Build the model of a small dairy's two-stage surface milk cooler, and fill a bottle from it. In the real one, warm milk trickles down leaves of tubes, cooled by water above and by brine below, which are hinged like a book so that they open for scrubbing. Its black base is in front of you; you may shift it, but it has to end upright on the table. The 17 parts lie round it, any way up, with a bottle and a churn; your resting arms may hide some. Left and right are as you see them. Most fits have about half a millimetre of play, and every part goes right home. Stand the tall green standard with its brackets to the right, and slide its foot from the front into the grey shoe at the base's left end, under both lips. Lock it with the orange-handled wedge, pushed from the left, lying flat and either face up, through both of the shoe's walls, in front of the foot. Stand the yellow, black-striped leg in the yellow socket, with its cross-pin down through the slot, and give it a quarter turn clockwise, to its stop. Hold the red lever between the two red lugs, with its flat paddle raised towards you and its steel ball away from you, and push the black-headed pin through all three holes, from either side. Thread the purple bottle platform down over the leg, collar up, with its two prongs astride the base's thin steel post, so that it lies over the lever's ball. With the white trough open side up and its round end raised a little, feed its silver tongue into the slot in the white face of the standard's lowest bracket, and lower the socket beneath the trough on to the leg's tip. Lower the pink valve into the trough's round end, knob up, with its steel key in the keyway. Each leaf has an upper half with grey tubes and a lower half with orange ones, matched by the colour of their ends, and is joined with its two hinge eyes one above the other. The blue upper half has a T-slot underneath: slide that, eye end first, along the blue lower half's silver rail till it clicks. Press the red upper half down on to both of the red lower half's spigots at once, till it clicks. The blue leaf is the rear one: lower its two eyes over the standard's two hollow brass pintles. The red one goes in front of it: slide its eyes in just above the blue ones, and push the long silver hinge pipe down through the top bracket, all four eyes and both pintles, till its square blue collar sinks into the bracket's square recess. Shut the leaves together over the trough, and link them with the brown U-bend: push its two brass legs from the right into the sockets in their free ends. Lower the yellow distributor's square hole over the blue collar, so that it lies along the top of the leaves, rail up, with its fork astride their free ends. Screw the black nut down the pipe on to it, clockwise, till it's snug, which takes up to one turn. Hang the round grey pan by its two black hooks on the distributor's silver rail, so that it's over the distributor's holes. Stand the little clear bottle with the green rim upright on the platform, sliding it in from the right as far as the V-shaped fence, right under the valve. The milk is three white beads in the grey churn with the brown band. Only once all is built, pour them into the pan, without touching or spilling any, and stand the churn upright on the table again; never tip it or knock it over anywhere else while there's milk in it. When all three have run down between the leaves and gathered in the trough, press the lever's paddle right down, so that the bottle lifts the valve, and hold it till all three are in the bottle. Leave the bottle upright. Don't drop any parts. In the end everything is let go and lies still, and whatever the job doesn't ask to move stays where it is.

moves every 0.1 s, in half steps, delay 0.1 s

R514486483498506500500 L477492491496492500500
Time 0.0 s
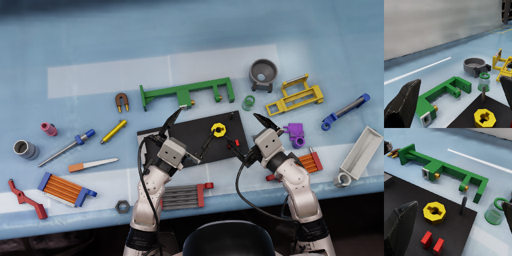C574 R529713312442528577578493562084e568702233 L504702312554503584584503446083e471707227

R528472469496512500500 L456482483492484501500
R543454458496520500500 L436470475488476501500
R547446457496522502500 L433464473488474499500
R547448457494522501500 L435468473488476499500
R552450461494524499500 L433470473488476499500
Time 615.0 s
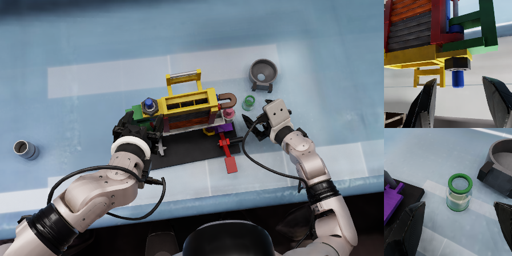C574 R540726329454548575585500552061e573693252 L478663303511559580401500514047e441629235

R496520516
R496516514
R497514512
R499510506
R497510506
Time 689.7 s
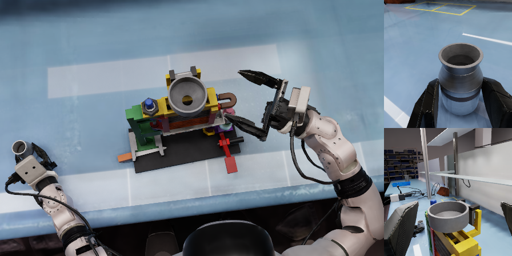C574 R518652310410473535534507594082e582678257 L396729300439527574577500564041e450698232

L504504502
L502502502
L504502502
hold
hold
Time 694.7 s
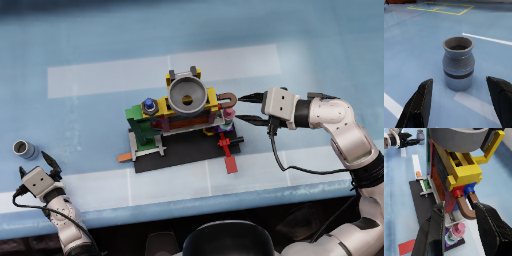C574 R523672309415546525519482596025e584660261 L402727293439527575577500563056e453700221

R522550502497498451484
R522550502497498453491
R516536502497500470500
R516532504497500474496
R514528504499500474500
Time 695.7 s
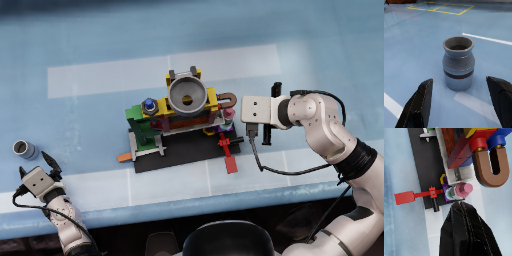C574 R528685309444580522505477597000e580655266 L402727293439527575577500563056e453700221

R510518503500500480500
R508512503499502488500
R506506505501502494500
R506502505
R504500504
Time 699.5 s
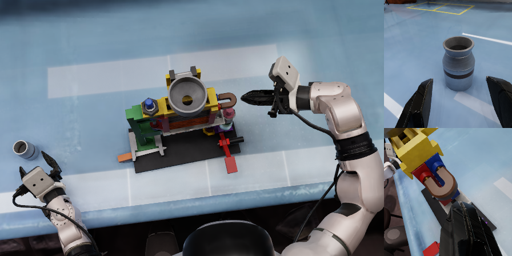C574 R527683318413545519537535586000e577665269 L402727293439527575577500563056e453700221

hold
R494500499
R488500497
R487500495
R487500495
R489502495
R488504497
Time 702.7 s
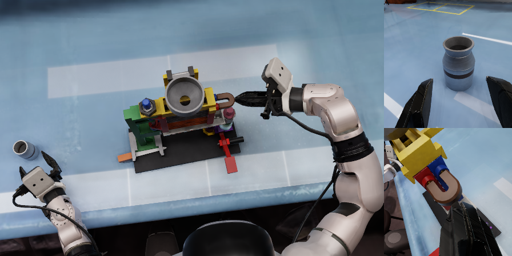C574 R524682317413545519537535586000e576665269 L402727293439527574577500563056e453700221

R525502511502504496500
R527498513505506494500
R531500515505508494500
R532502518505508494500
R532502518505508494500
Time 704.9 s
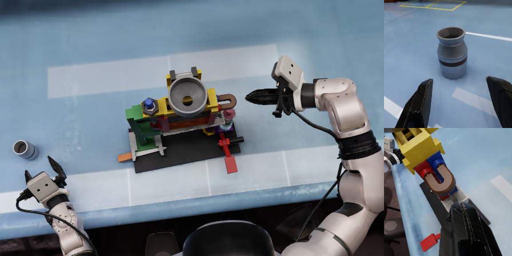C574 R529681317415551516534528590000e577662269 L407728291446530579583502556056e453700216

R498502482508480479500 L560486503502532500500
R498502480508480479500 L560486501502532500500
R498500478511476477500 L571490496500538500500
R498498484510480481500 L555492496500530502500
R498500484508478481500 L561490499502530502506
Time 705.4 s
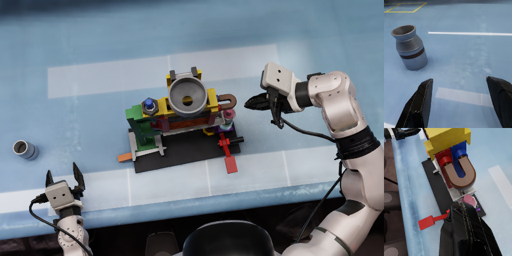C574 R528680313423564507521514597000e576658270 L422727289470531590595502531056e453697207

R498502480511476477500 L571492496500536502506
R498502486508482481500 L557492494500530504500
R498504484508480479500e498476500 L561492499500532504500
R496502481511476477500e496470500 L571494496500536504500
R496506481508480481500 L561496497500530502500e505496489
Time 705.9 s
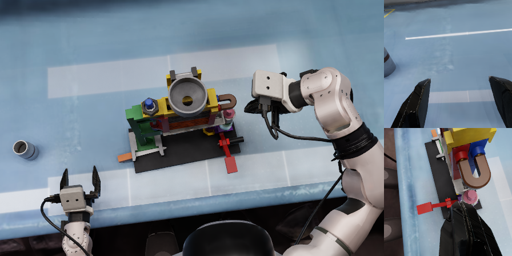C574 R528679310433574503507503600000e575654271 L434726287491531595600503509061e453695203

R496512479504480480500 L564494499500530502508e507500493
R498510480508478479500 L572494500500534504508
R498508486508480481500 L563494499500530504500
R498512484508480481500 L568498499500530504500
R498512484510480479500e494480499 L576496502502532502500
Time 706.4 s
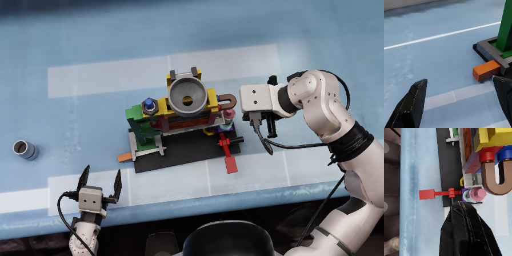C574 R527680306445583498491496600000e574650271 L449725287512531594599505485069e453694202

R498512484510480479500e496478498 L572496504502530504500
R498518484508480481500 L574494508504532504508
R498526482506480479500 L579494511504534504508
R498522486508482481500 L576494508502532502500
R497522488510480479500 L578496508502532502505
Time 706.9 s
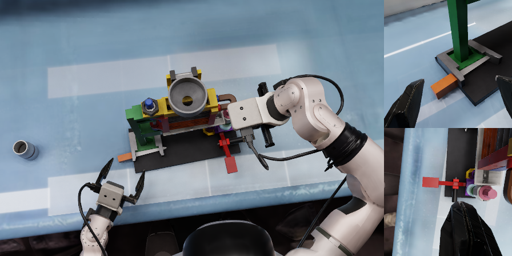C574 R527683302459591497474492596000e574647270 L464724289533530590593508463076e452695204

R497524488510480479500 L583496511502532504505
R497524488512480479500e490482501 L579496511502532504500
R497528488512480479500e490480501 L581498511502532504500
R498534484508480479500 L583498511502532504500
R500538482506480481500 L581498513502530502500
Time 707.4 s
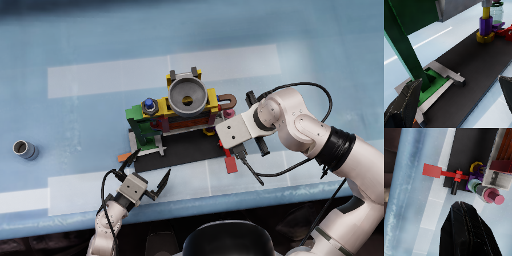C574 R526687299473596501458488590000e572644271 L480722293552529580581512443081e451697211

R500536486510480479500 L583500511502532502500
R499538488513478477500 L585498511502532502500
R497534490512482479500 L572502508500528504500
R499540490513480475500 L564504507500524504500
R499546488515476471500 L560504507500522502500
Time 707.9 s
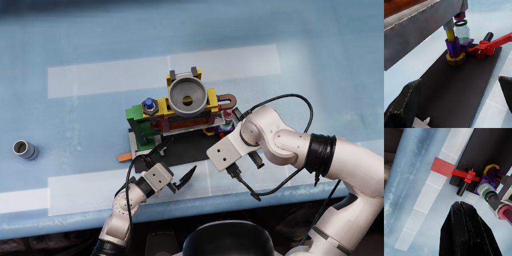C574 R526696295488599504442490580000e569645273 L497721296568528567566516427081e453700220

R500556484517472470500 L540504504500514500500
R502558484519472470500 L520504498500508500500
R502554486517476474500e455504521 L508502497
R503548492515482477500e458506518 L508498499
R505540494510486481500 L506496501
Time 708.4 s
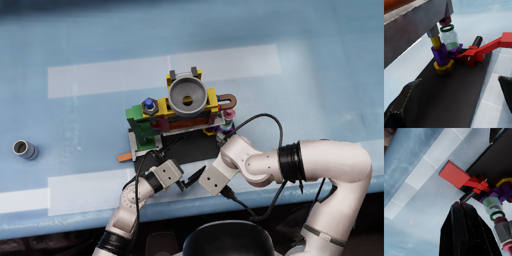C574 R524707291506599514424495565000e561646277 L502721297573529562560516422081e454701224

R504534496510490485500 L506496501
R506520501505494490500 L506496501
R506518501505498494500 L504498500
R504518502
R502520502
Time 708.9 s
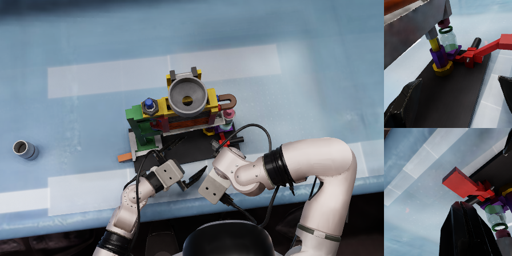C574 R525712290512597519419498559000e556648279 L503721297574528562560516421081e454701225

R502520502
R502520502502498496500
R502520502
R502514502
R504508504
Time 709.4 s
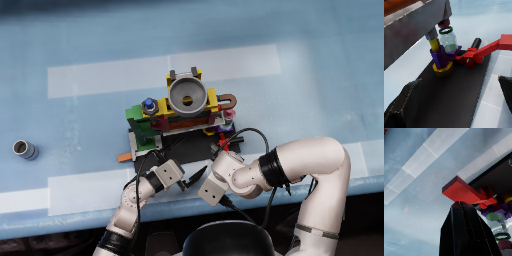C574 R525716289513597520419499558000e555650280 L503721297574528562560516421081e454701225

R504504504
R502504502
R502504502
R502504502
hold
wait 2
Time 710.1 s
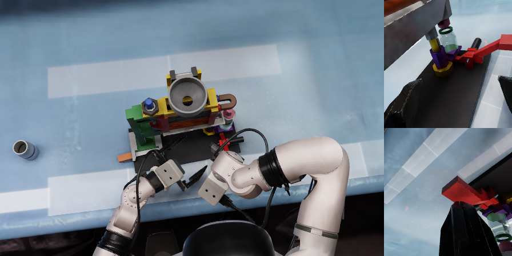C574 R525716289513597520419499558000e554651280 L503721297574528562560516421081e454701225

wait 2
R500506502
R498512502
R500516500
R500516498
R502514496
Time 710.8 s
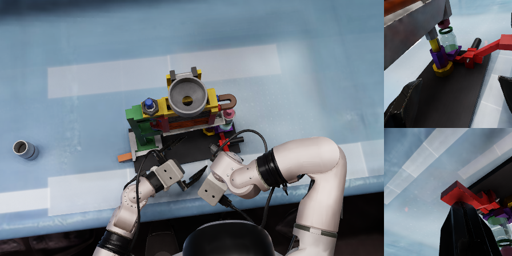C574 R525719289513597520419499558000e554652280 L503721297574528562560516421081e454701225

R500514496
R500514496
R501516494
R503516494
R503516494
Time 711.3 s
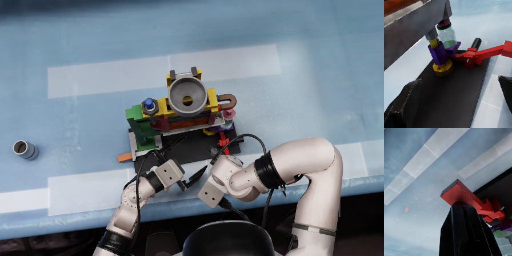C574 R525722288513597520419499559000e553655281 L503721297574528562560516421081e454701225

R500514496
R500516496
R500516496
R502516496
R502510498
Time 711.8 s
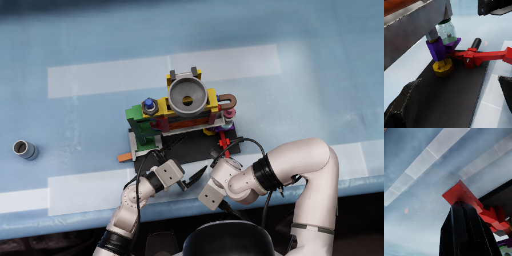C574 R525726287513597520419499559000e552658281 L503721297574528562560516421081e454701225

R500504500
R500502500
hold
hold
hold
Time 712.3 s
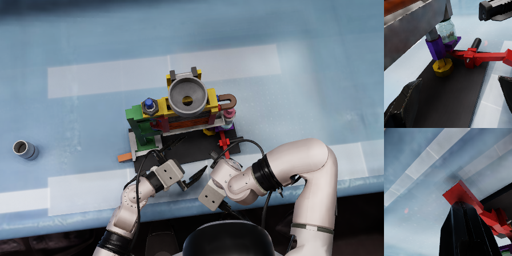C574 R525726287513597521419499559000e552658281 L503721297574528562560516421081e454701225

hold
hold
hold
hold
hold
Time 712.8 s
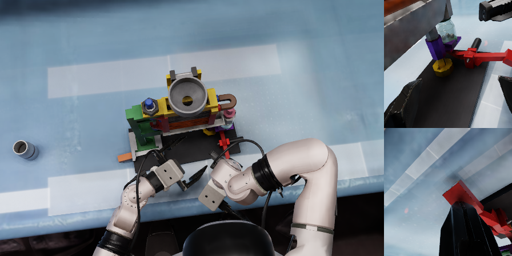C574 R525726287513597521419499559000e552658281 L503721297574528562560516421081e454701225

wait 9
R500494500
R500488500
R500482502
R498480504
R497478506
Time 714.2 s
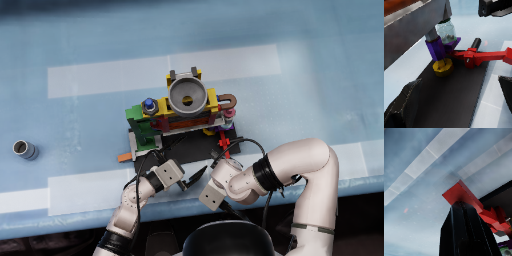C574 R525725288513597521419499558000e553657281 L503721297574528562560516421081e454701225

R497480506
R497480506
R497480506
R497478506
R497478506
